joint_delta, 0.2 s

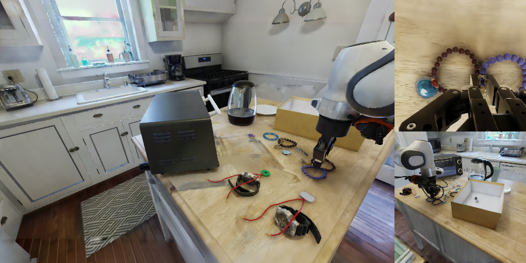R joints -18 1 5 -157 -2 158 -12, 384 -92 26, 0 0 -100, -1 100 0, 15. Camera 302 467 382, 71 -53 -47, -63 -78 -6

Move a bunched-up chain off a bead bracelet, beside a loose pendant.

R502431501464513510491485
